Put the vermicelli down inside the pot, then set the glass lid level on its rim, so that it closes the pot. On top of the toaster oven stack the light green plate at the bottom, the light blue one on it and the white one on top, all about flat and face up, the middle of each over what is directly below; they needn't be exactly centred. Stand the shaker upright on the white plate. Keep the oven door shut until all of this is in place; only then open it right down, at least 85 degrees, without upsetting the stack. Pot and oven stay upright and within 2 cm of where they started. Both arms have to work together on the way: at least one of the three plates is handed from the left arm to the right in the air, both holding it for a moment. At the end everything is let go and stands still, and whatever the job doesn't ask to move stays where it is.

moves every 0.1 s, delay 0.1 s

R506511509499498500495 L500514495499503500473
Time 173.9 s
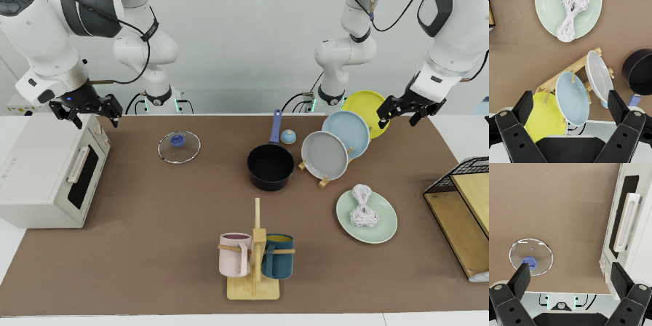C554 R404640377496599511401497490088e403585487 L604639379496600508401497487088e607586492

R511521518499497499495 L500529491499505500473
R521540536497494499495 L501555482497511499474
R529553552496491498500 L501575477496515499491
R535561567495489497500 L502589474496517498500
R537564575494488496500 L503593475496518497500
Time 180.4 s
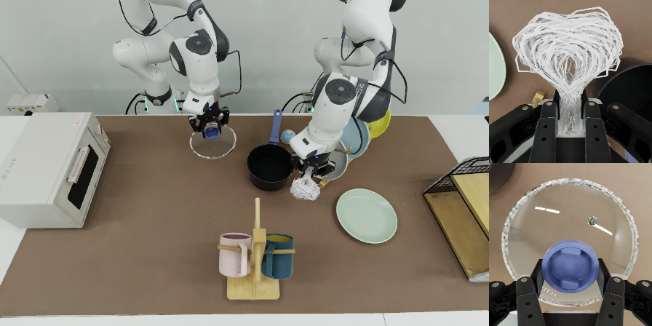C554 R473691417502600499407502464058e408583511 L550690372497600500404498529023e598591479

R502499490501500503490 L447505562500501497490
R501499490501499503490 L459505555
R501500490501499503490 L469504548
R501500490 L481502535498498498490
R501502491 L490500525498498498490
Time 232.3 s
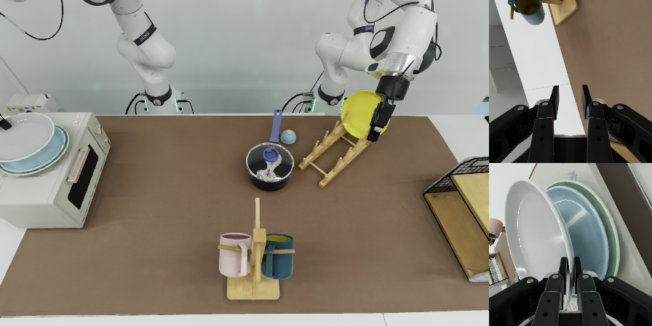C554 R325655391559570460442571539011e381588485 L591647374470567432527574562030e631590530

R503499503
R502499503
R502499504
R502499503
R502500503
R502501502
R503502501
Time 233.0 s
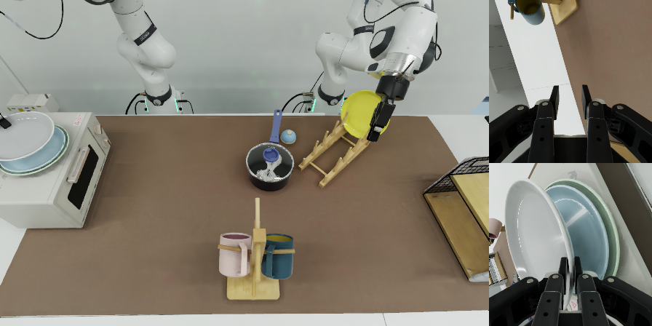C554 R325655391559571461441571539011e381588486 L591647374470567432527574562030e631590530

R502502501
R502502500
hold
hold
hold
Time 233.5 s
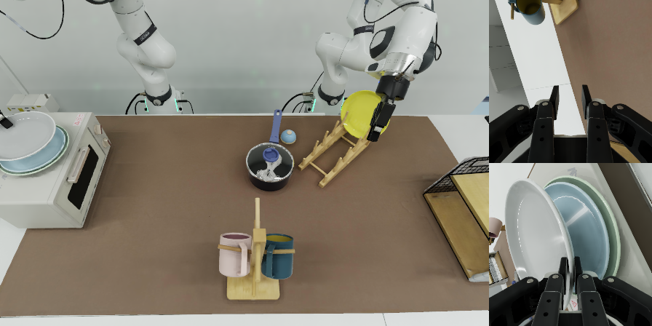C554 R326655392559570461442571539011e381588486 L591647374470567432527574561030e631590530

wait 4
R500505498
R501509497
R502515496
R503520496500500499490
R503522496
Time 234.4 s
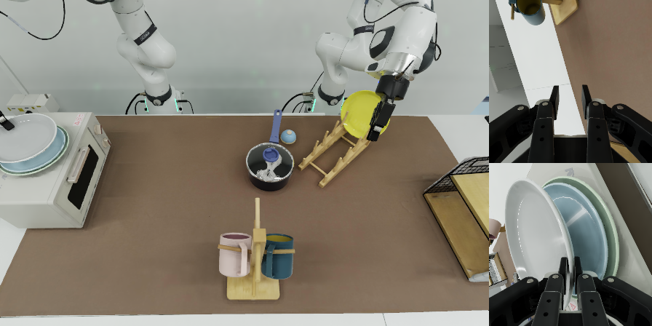C554 R326657392559571461442571540011e381588486 L591647374470567432527574561030e632590530

R502522496
R500518496
R498514495
R497509495498499500514
R496506495498499500508
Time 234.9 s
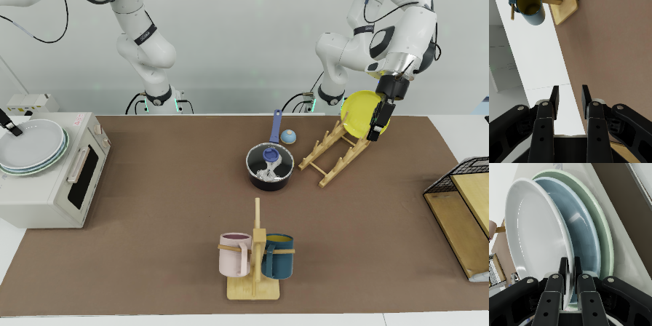C554 R328663392559571461443571541011e382588486 L591647374470567432527574561030e632590530

R494501497498499500508
R493498499
R492499499500499504500
R492500499503499508500
R492502500508499516500
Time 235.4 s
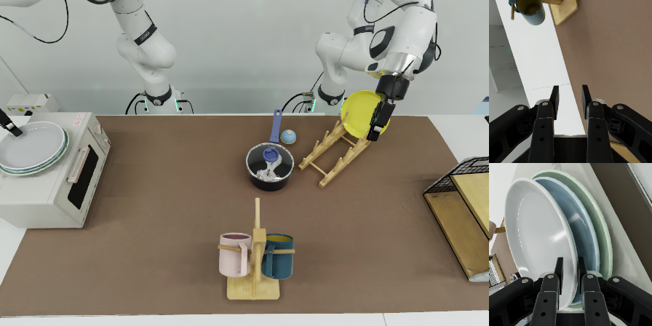C554 R328663391558571461442570541019e382588486 L591647374470567432527574561030e632590530

R492503501513499522500
R493500501514500521500
R493497502512500519500
R491488505508501511500
R488480508505501506500
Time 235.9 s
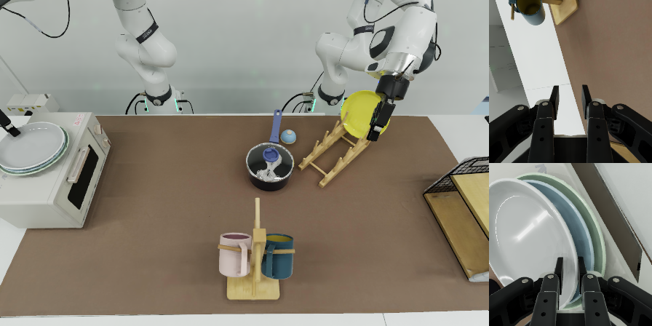C554 R326663392539588474427547549019e386586490 L591647374470567432527574561030e632590530

R498476514502498503500
R510475518502494503500
R540482524502487503500
R565489527502482505500
R585497531502478505540
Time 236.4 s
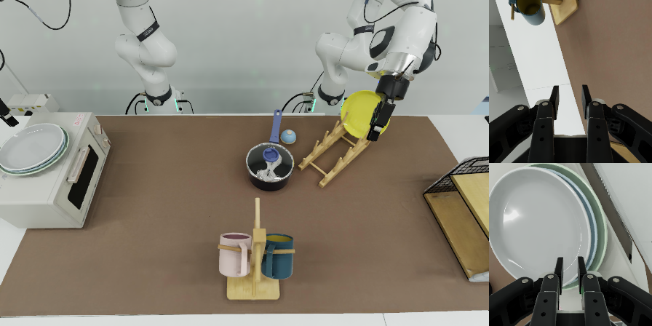C554 R327656395535591477422542546019e388584495 L591647374470567432527574561030e632590530

R593502534501476506540
R593504536500477506540
R590505537499477506540
R587505537499478507540
R585505536499478507530
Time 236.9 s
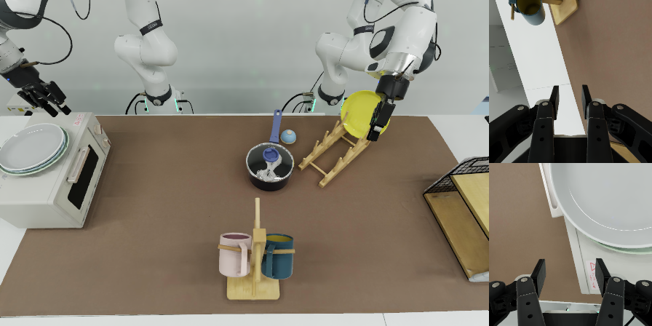C554 R364655406533594491408534517064e397583518 L591647374470567432527574561030e632590530

R584505534499478507517
R583505533499478507505
R583505532500479507500
R582504532500479508500
R582504532500478508500
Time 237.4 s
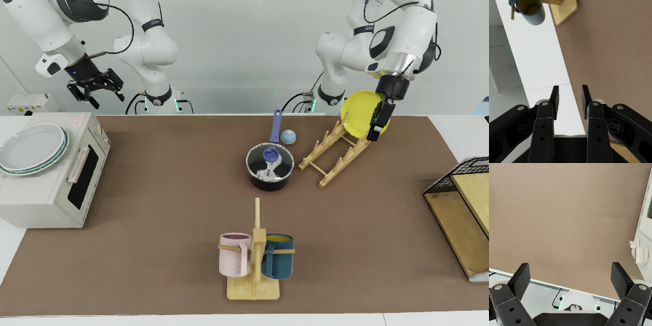C554 R399656417526597499404526487088e401587535 L591647374470567432527574561030e632590530

R582504531500478507500
R582506529501477507500
R583508526501477506500
R585513521502476505500
R588516517502475505500
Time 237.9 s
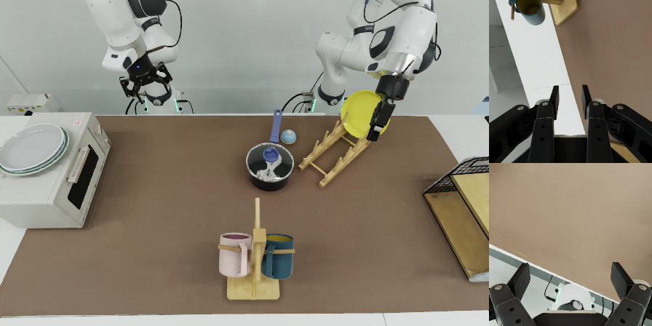C554 R431659428512599504411512457088e400590542 L591647374470567432527574561030e632590530

R590522512503474504500
R594527507505473504500
R596529504506473504500
R598529501507472505500
R598528498508471506500
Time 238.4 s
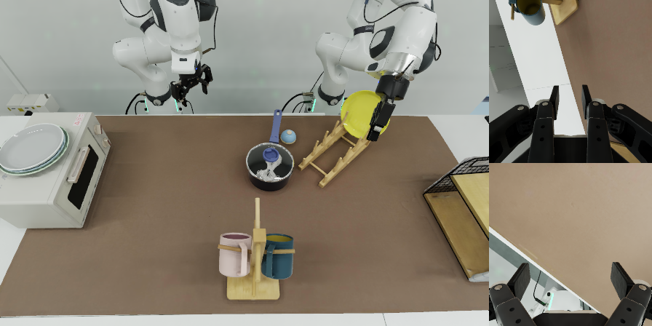C554 R459667435500600502428502431088e400588537 L591647374470567432527574561030e632590530

R597528497508470508500
R597529495507470508500
R598530495507470508500
R599531495507474507500
R600532496507478507500
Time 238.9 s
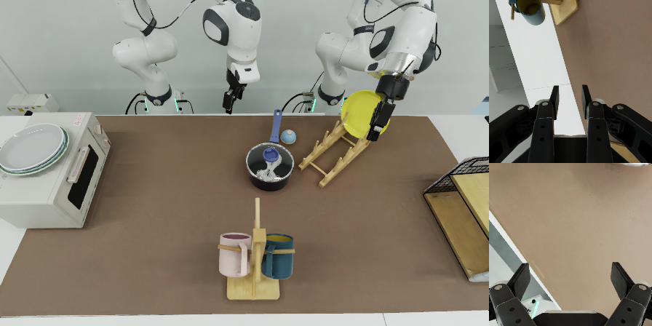C554 R495678438487599501463496407088e413584510 L591647374470567432527574561030e632590530

R601533496507484505500
R599534497508488505500
R596535497508493504500
R594537496508497504500
R581540495507501504500
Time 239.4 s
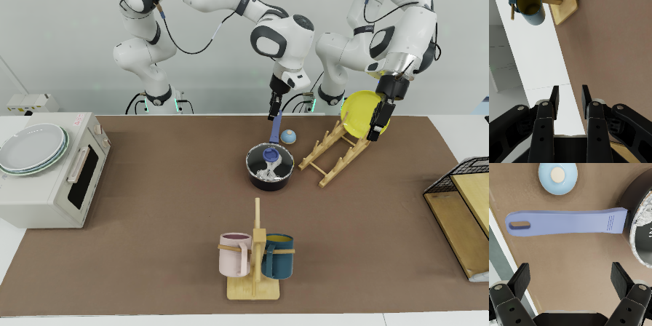C554 R530688441482598497486495401088e432593483 L591647374470567432526574561030e632590530

R568544493507503504500
R543546490506504504500
R524546488505504504500
R508537487504504503500
R500528487503504503500
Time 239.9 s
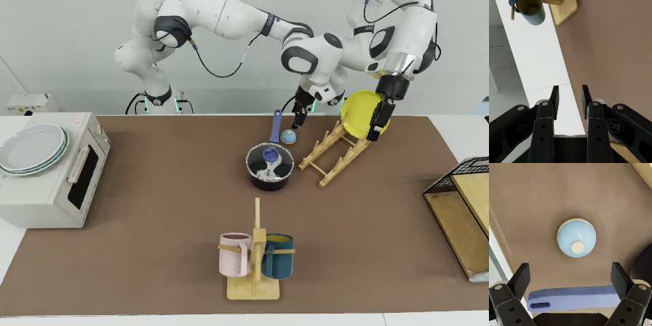C554 R551702443481598501488499401088e450609471 L591647374470567432526574561030e632590530

R499518487502503502500
R499512487501503502500
R499511488501503502500
R499511488501503502500
R499511489501503502500
R499511489501503502500
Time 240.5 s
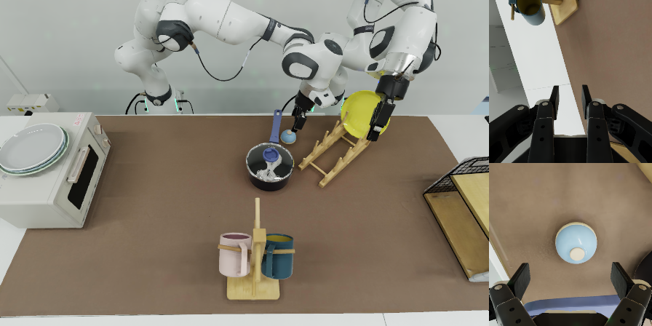C554 R551704443481598501487499401088e451611470 L591647374470567432526574561030e632590530

R500511490502503502500
R501509493
R501506497
hold
R499498502
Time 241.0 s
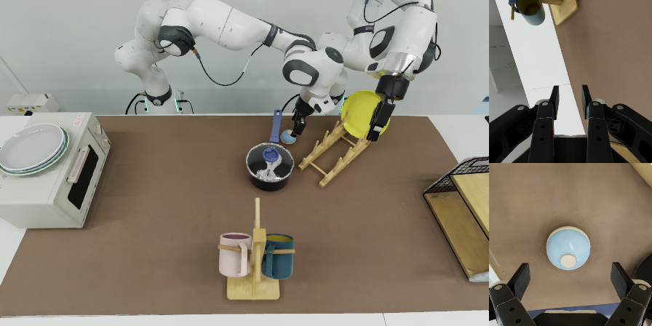C554 R551708440480598503484500401088e452614468 L591647374470567432526574561030e632590530

R499495502
R498496502
R498497501
R497498500
R497498500
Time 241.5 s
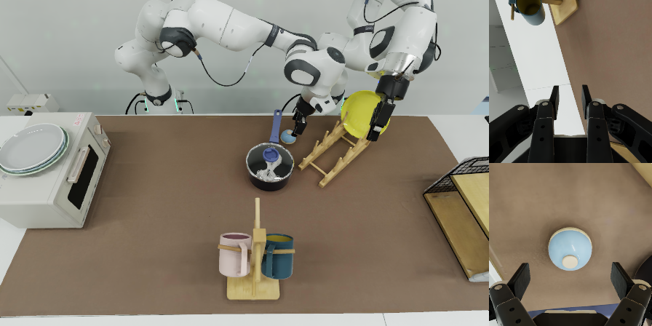C554 R551708440479598504484501401088e453615468 L591647374470567432526574561030e632590530

R497498500
R497498500
R497499500
R497499500
R497500500
R497501500
R497501500
R497501500
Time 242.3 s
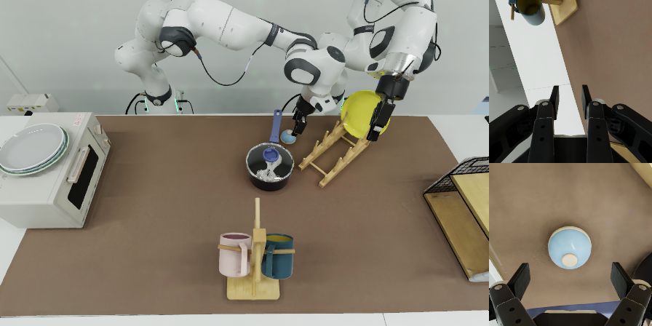C554 R551707440479598504484500401088e453614468 L591647374470567432526574561030e632590530

hold
hold
hold
hold
R502501501
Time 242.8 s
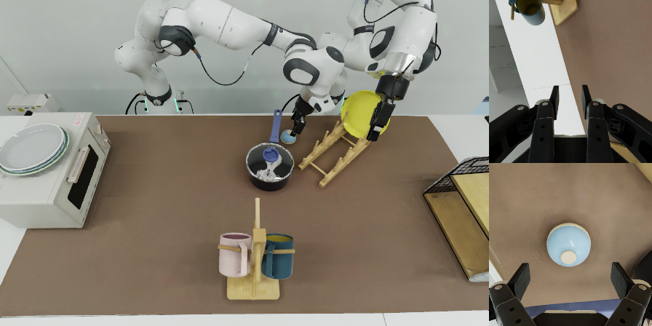C554 R550707440478598503484500401088e453614468 L591647374470567432526574561030e632590530

R503501501
R502506501
R501512501
R498522501
R496530500
R495534499
R495536498
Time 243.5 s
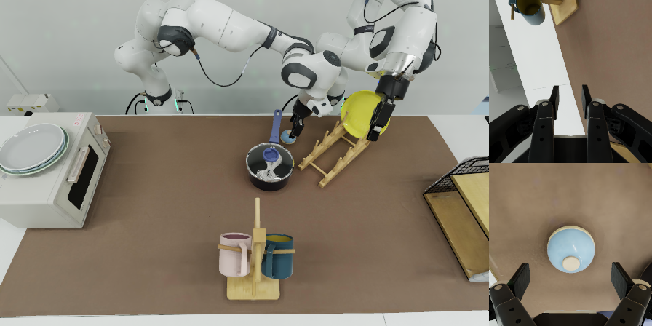C554 R549712441479598504485500401088e452614468 L591647374470567432526574561030e632590530

R497532498
R498529498
R501521498
R503515497
R504509497499500499460
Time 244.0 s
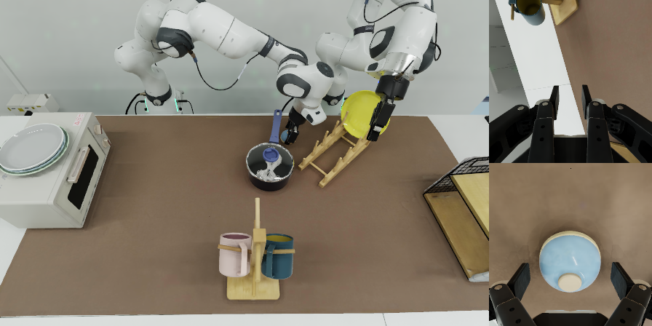C554 R546721441478598504485500401088e452615467 L591647374470567432526574561030e632590530

R505506497499500499460
R506503498500500499460
R506499500500501500460
R506499500500501500460
R506499500500501500460
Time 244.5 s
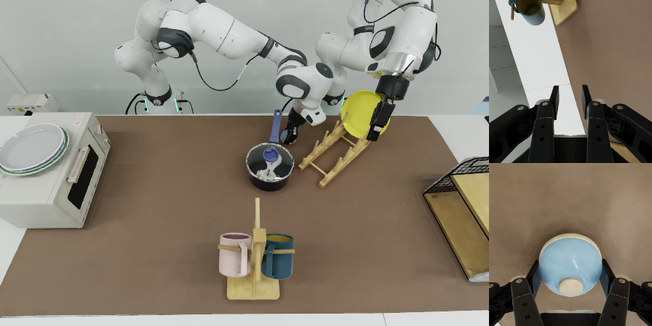C554 R546722441479598503485500401064e452615467 L591647374470567432527574561030e632590530

R507492500500500500460
R509484499
R510466497500501500490
R510450495500502500490
R506433492501505501490
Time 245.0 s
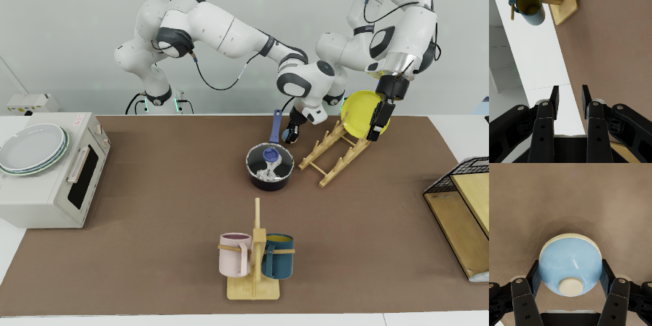C554 R548719440480598503484499401064e452614467 L591647374470567432527574561030e632590530

R503423491501507501490
R499415490503510500490
R497411489504512500490
R494409487505513499490
R493409485505514499490
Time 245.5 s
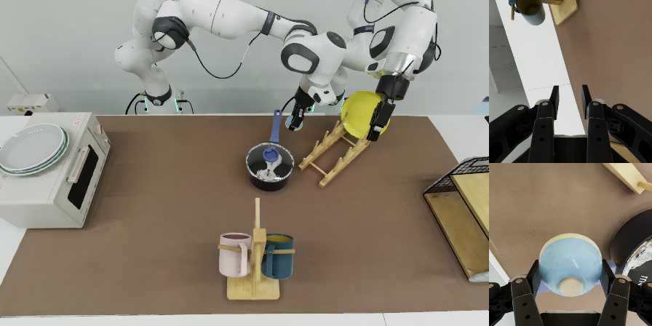C554 R547690433479598501475495403064e449609470 L591647374470567432527574561030e632590530

R487417484506514499490
R482425484506515499490
R470441485506514499490
R460452485506514498490
R444467485506514498490
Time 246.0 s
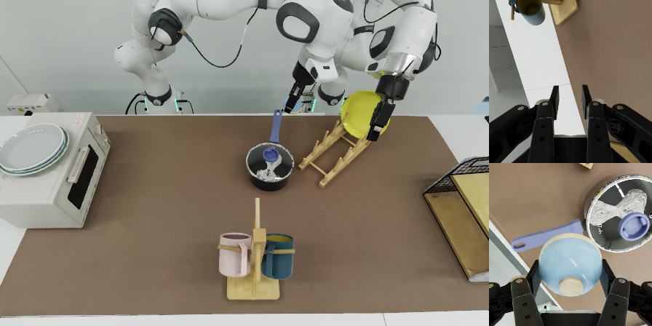C554 R540663425480598503460495408064e447607471 L591647374470567432527574561030e632590530

R430477485505514499490
R416488486504514500490
R410495487503513500490
R407500489503512499490
R406501490502512498490
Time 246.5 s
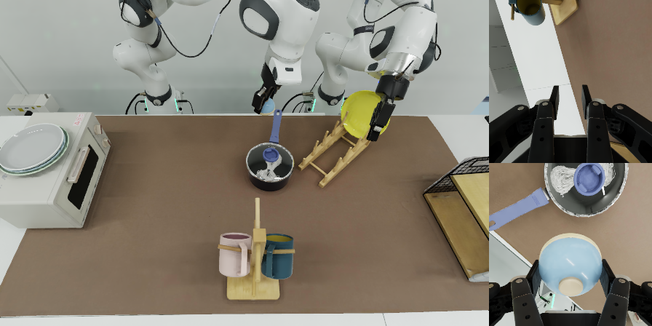C554 R512654413481598510442497419064e430595475 L591647374470567432527574561030e632590530

R407501490502511497490
R409500490502511497490
R412499490502511496490
R416499489502511495490
R419499489502511494490
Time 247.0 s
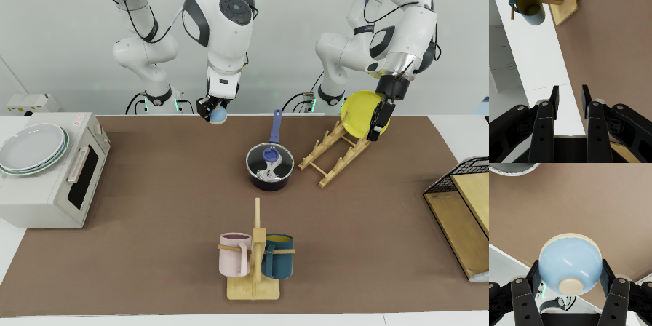C554 R478654405481597513429495429064e416586487 L591647374470567432527574561030e632590530

R420498489502510494490
R421497489501510494490
R423496490501510494490
R423495491500510494490
R423495491500510494490
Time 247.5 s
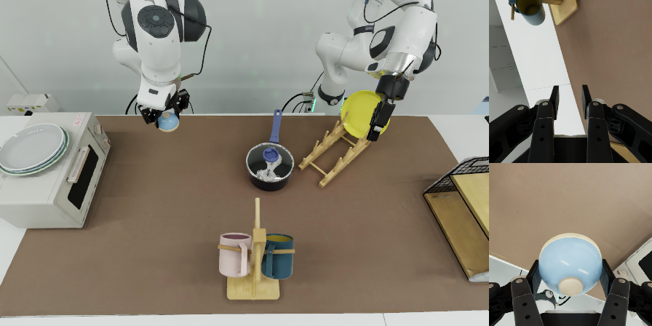C554 R439654397483597517417496445064e408583496 L591647374470567432527574561030e632590530

R422495490500510494490
R421495489499510495490
R421494488499510496490
R420494487499509497490
R419494485499509498490
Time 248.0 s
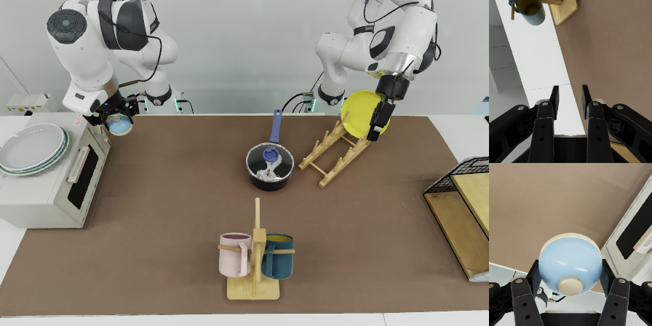C554 R405654393490597520408499461064e404583498 L591647374470567432527574561030e632590530

R417493483499509498490
R416493479499509499490
R415493475500509499490
R414493471500509499490
R413494469501509499490
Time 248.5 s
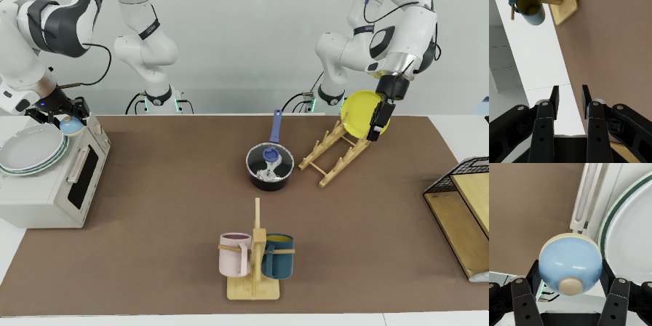C554 R371653391495598520403499478064e399584494 L591647374470567432527574561030e632590530

R419497470501508500490
R425500471502507499490
R451506477502503499490
R474510481
R495507485502498498490
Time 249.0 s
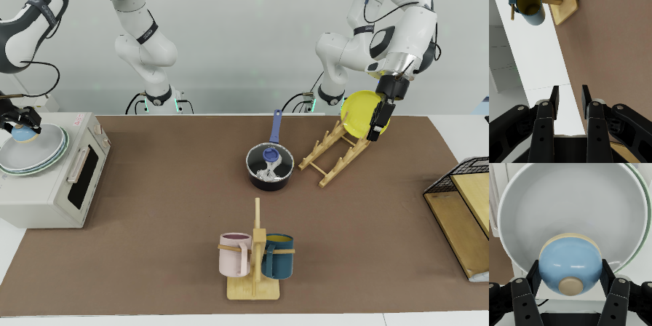C554 R341655386496598520400498491064e392587482 L591647374470567432527574561030e632590530

R504501487500497498490
R506495488499497498490
R506493488499497498490
R506493488499497498490
R506493489499497498490
